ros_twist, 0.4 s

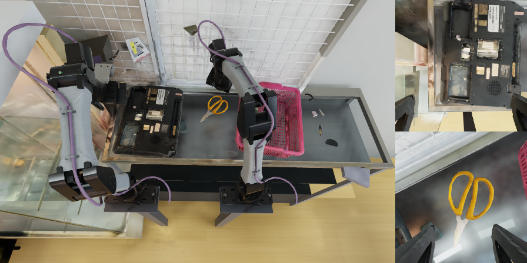R 442 -125 159, 31 -4 -95, -42 -90 -9, 51. L 273 268 301, 46 -2 -89, -1 -100 1, 90. Camera -175 -19 896, 47 -1 -88, 1 -100 2

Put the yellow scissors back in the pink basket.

right_twist: {linear: {x: 0.002, y: 0.004, z: -0.139}, angular: {x: -0.04, y: 0.08, z: -0.27}}
right_gripper: {position: 0.052}
left_twist: {linear: {x: 0.000, y: 0.000, z: 0.000}, angular: {x: 0.00, y: 0.00, z: 0.00}}
left_gripper: {position: 0.090}
